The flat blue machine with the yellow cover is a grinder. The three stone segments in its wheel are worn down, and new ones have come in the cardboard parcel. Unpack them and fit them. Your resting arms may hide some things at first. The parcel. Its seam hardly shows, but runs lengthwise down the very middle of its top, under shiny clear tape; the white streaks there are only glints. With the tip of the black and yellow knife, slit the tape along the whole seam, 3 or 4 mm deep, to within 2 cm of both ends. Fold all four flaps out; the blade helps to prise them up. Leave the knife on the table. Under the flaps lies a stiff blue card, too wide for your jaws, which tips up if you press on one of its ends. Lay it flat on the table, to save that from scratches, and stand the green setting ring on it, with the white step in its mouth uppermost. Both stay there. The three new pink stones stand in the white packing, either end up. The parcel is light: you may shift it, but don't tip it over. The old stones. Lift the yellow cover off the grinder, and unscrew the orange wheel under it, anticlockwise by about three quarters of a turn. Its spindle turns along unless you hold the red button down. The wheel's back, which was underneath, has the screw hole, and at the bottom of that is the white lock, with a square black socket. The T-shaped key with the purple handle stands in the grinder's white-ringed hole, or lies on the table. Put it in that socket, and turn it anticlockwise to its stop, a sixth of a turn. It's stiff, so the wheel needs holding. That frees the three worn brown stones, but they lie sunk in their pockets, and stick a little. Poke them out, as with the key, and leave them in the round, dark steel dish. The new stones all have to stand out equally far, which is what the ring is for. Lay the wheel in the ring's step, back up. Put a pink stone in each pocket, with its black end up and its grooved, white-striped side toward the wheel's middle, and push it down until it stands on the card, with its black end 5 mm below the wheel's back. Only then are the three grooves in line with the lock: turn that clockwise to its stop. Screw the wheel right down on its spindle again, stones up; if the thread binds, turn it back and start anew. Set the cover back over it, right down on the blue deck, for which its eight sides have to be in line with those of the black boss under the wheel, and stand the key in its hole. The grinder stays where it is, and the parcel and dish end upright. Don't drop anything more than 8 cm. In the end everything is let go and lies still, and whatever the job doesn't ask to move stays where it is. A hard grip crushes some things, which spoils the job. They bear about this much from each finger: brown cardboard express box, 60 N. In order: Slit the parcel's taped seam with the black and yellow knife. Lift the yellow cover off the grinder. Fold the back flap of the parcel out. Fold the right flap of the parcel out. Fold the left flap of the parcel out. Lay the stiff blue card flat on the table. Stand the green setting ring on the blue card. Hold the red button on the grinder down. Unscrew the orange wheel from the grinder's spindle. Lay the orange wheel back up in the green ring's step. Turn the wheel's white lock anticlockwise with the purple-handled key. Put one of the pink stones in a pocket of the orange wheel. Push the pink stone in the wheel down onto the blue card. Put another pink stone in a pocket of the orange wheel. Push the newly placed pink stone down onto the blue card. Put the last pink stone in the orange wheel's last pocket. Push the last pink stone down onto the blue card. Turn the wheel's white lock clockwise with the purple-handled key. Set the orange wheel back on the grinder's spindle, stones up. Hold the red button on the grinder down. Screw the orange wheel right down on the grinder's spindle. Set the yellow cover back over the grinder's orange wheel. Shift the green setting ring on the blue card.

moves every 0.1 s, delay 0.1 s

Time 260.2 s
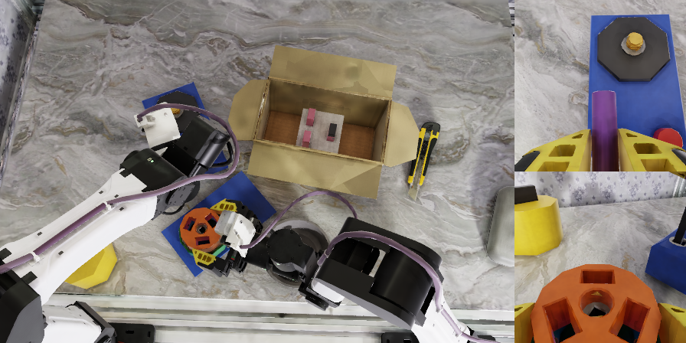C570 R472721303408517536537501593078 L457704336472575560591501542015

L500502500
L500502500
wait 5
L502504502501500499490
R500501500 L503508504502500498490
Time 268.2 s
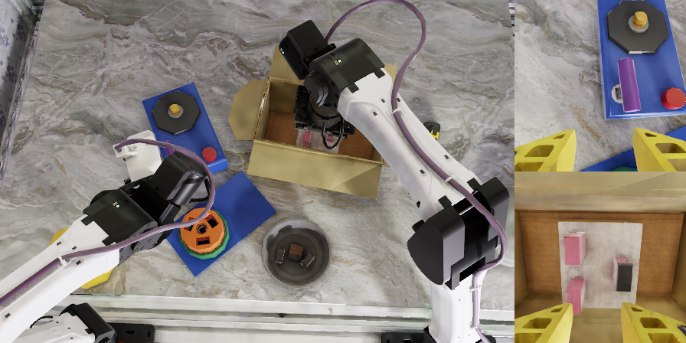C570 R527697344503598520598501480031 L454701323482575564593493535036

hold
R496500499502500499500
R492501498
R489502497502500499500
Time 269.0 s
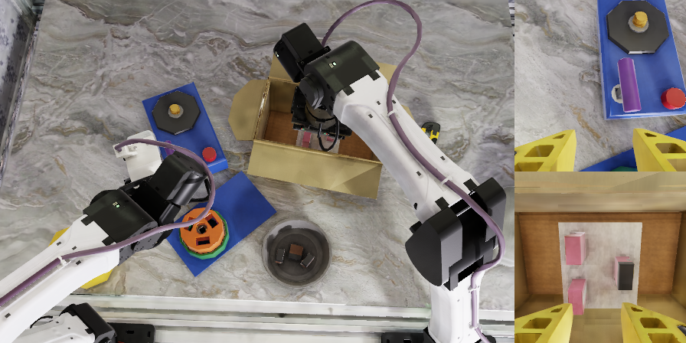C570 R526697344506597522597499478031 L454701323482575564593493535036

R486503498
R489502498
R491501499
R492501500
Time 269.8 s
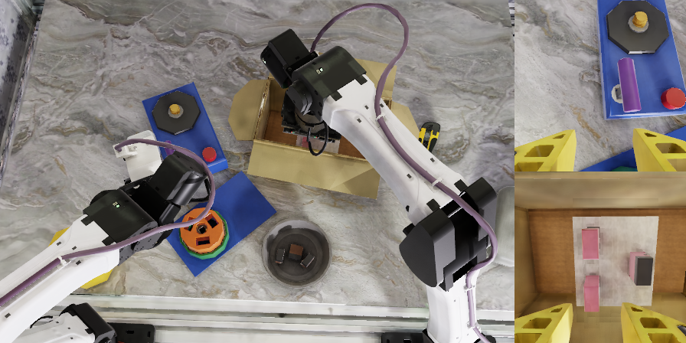C570 R522698343506597523597499477031 L454701323482575564593493535036

hold
hold
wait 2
R498506502501499500500
R495511504503499501500
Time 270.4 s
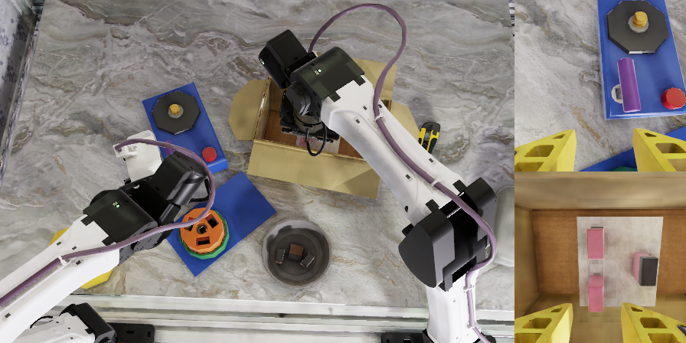C570 R521698343505597524597500478031 L454701323482575564593493535036

R495511504
R497515500
R498512499
R499513497
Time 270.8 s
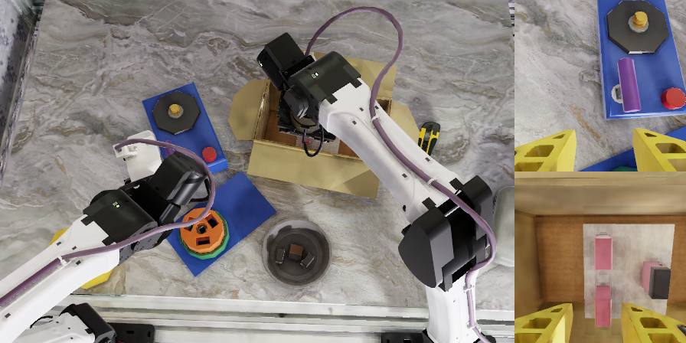C570 R520701345505596526597501478031 L454701323482575564593493535036

R501510496
R501508495499499500500
R503507494499499499500
R503506493498499499500
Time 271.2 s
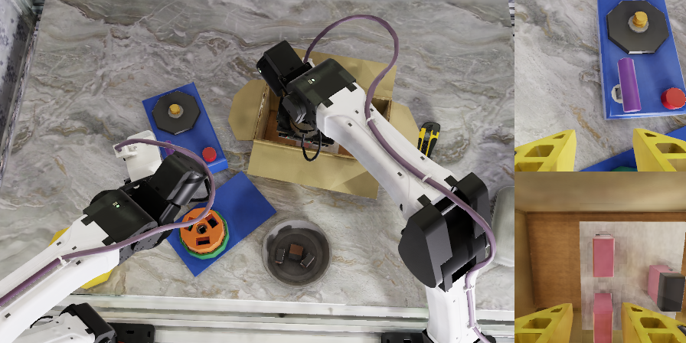C570 R520705345505597525598501478031 L454701323482575564593493535036

R503505493
R503503493
R502502494
R502501494
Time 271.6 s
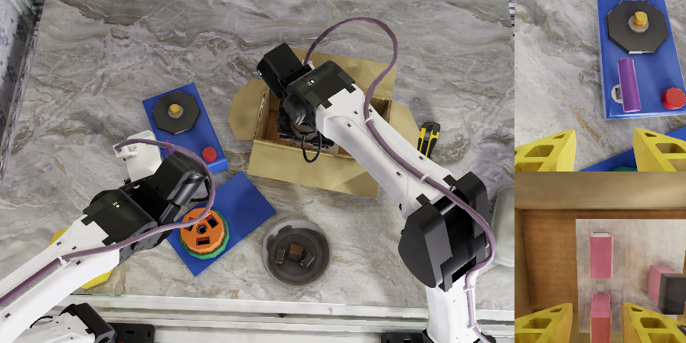C570 R521707344506597525598500478031 L454701323482575564593493535036

R502500495
R502500495
R502499495
R501497496
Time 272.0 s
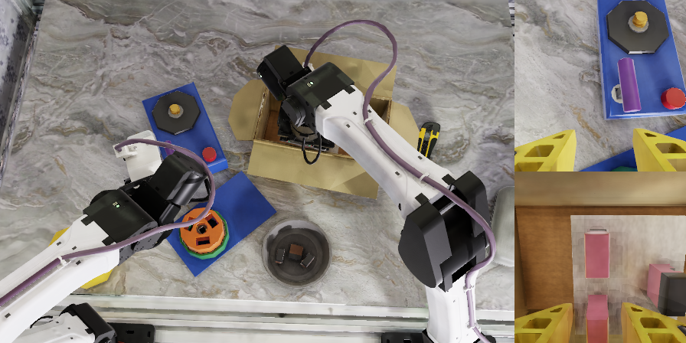C570 R521708344507597523598499478031 L454701323482575564593493535036

R499495498
R499493499
R499493499
R499493499
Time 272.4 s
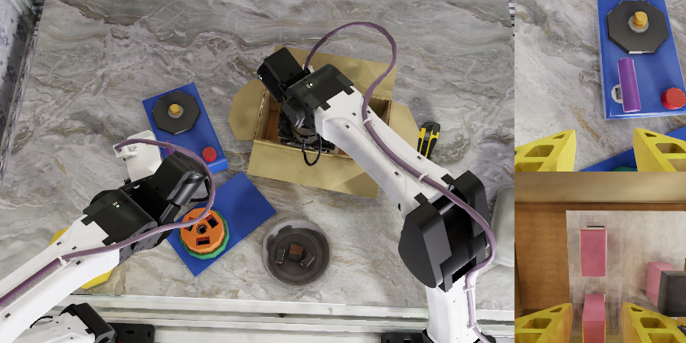C570 R521708343507597523598498478031 L454701323482575564593493535036

R499495499
hold
hold
R500501500499500500469
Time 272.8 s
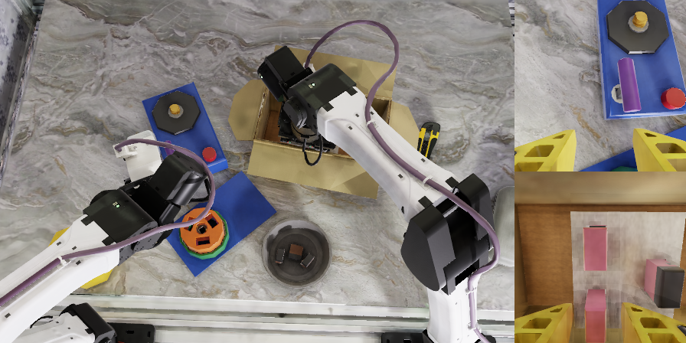C570 R521707343506597524598499478031 L454701323482575564593493535036

R500501500499500500469
R500501500499500500488
R500501500500500500488
R500501500500500500488
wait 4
R502495497498500499490 L506495499501500492500
R505490494497500498490 L514489499502501483500
R504484495497500498490 L520484498504501475500
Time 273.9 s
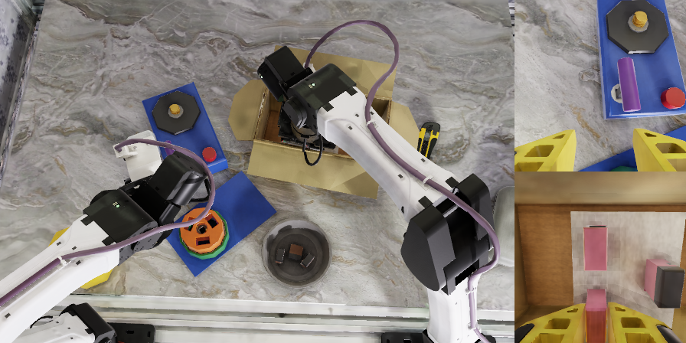C570 R521706343506597524598499478012 L455700322483575564593491535036

R503480495498500498490 L524479499505501470500
R501478499499500499490 L527479500506501468500
R499481501500500500490 L528482501505501468500
R499488501 L527484501504501468500
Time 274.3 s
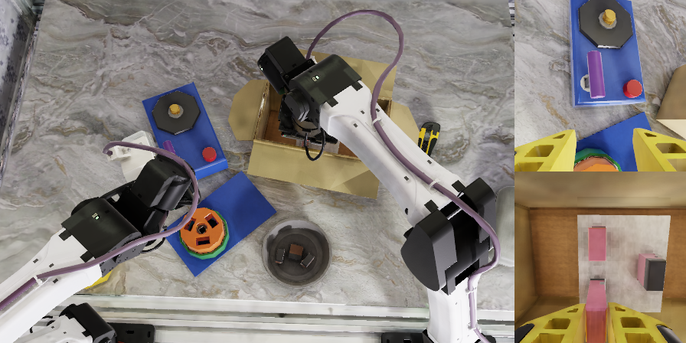C570 R521699343505597525598501478012 L461694321503574567589468532036

R501497499 L526485500504501468500
R504489495499500499490 L524487499504501469500
R505475494501500500490 L524486500504501470500
R505469494502500501490 L520487501504501474500
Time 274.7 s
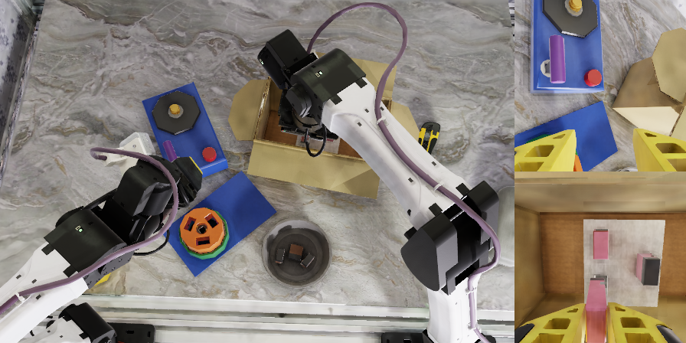C570 R521696343504596526598502478012 L468690320523569568577445531036

R502458498506500504490 L520485502504501475500
R501452499509500505490 L519484502504501475500
R500451500510500506490 L518484502504501476500
R497456500508499511490 L520482501505502473500
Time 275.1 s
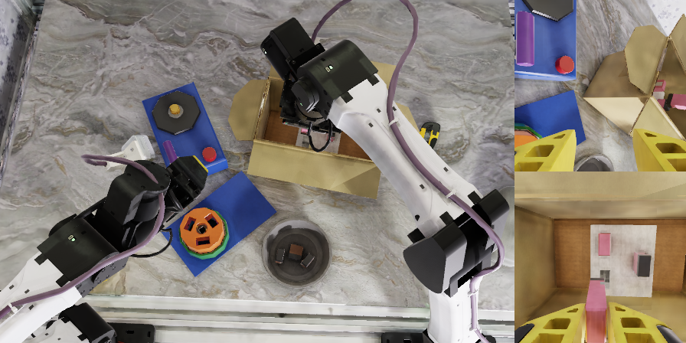C570 R520686344500595532597507479013 L472687319536563569564430530036

R495463498505498515490 L522479501506502470500
R492474495500496519490 L524476500507502468496
R490481494497494523490 L526471500508502466500
R490488495495494525490 L526469499508503465500
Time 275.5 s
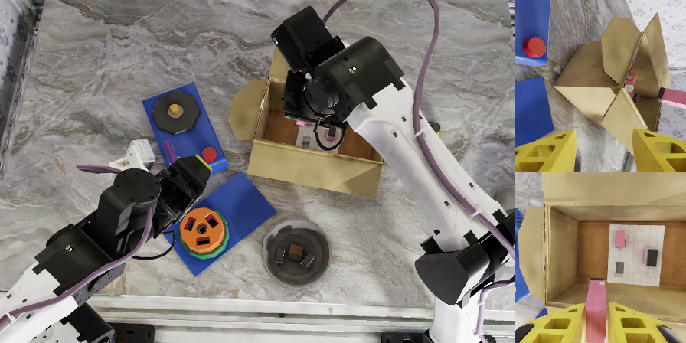C570 R518677342488593535596520482013 L477684318548552571546416529034

R488492495494493526490 L526469497507504465500
R484492495495492528490 L528467495508505465500
R482490494495491529490 L528464494509505464500
R482487494496491530490 L527464493509505464500
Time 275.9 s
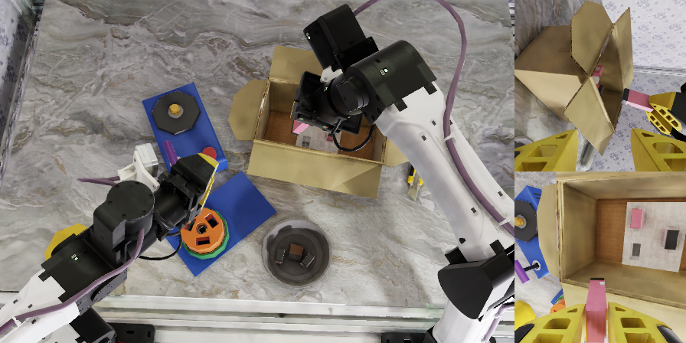C570 R518677338468591526591537483013 L483680318560535572522406528033

R481483495497491530490 L524463494509504464500
R481483495497491530490 L523470494506503466500
R481482495497491531490 L522477494504503469500
R482482495497491531490 L514482496503502476500
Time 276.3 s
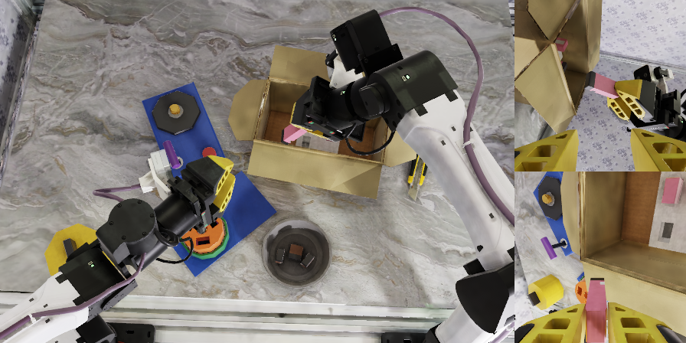C570 R515677334446582516581556484013 L491675315569516571496403525033

R483481494497490531490 L505482499504500483500
R482479494498490532490 L499482501505499488500
R483477494498490532490 L498486500505499491500
R483476494499490533490 L499491499504500494500
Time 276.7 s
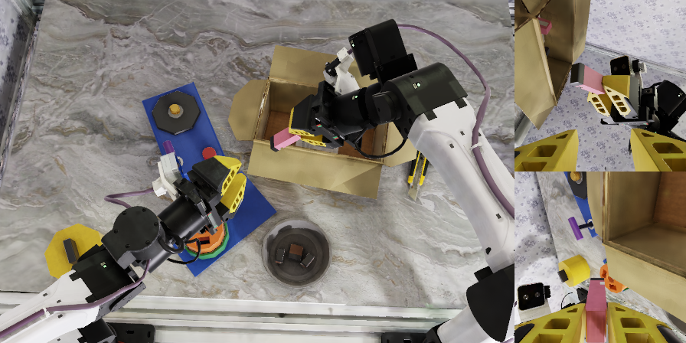C570 R512677331427568507566573484013 L493672315571507570483405526033

R484474494499490533490 L499494499503500495500
R487475492497491532490 L499496499503500497500
R489476491496491529490 L500495499503500497500
R492477491496492525490 L500496499
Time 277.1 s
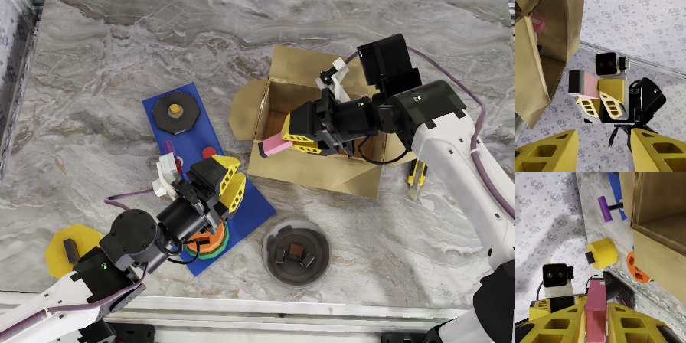C570 R508676328413549499548586483013 L493671315570503571480405524033

R494477492496494522490 L500497500
R497479492496495519490
R498480492495495518490
R499482492495495517490
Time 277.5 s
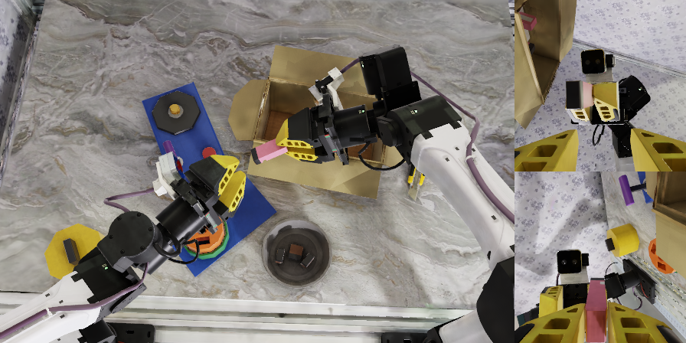C570 R506675325406534493535591479013 L493670315571500571478405522033

R500483494496495515490 L500502500
R501484496498496512490
R501482499500497510490
R502484500501497508490
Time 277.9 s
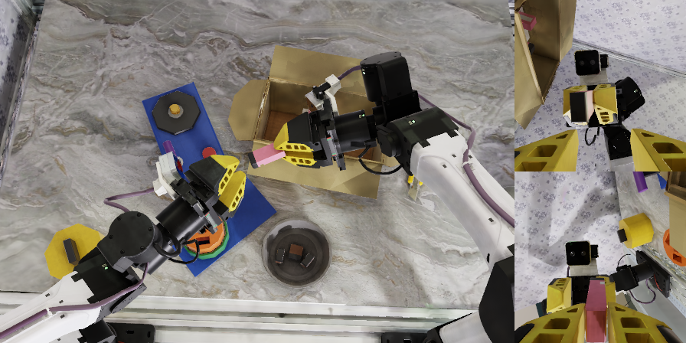C570 R505674323404526489528593475013 L493670315571500571478405522033

R503486499501498507490
R503487499501498506490
R503490499501498505490
R501493499501498503490
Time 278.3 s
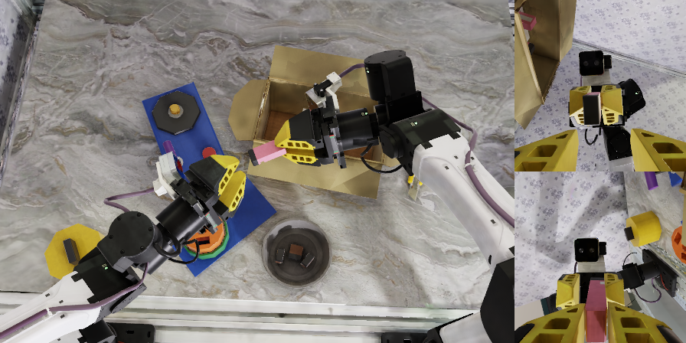C570 R505671323403522489524594475013 L493670315571500571478405522033

R500497499
hold
hold
hold
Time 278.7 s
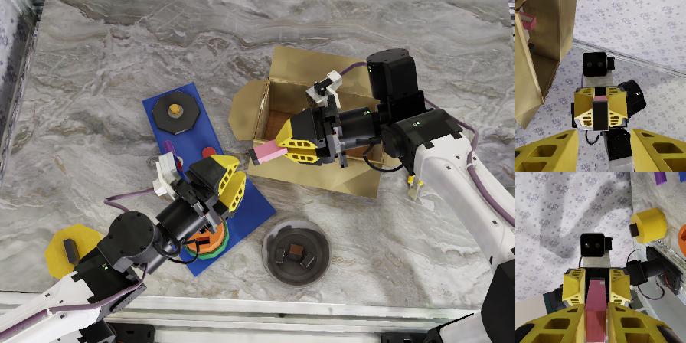C570 R506670323403519487522595476013 L493670315571500571478405522033

hold
L505500503
L510499505
L512499508499500501500
L512491509
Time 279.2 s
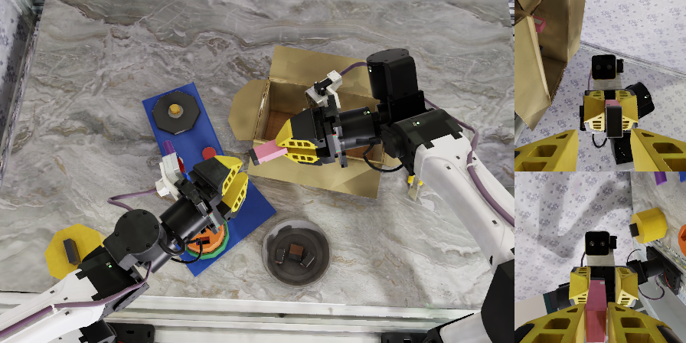C570 R506670323403519487522595476013 L494674316571505571481405525033

L508482508503499497500
L507478508504499496500
L507477508504499496500
L508477508504499495500
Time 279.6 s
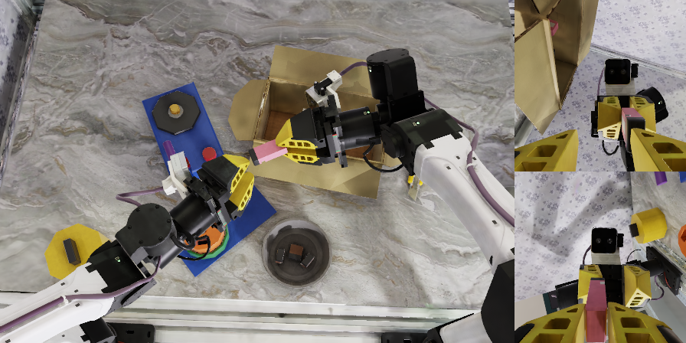C570 R506670323403519487522595476013 L496676317571508570484405527033

L508477509505499495500
L509478509505500495500
L509478509505500495500
R498501498 L508477506505501495500
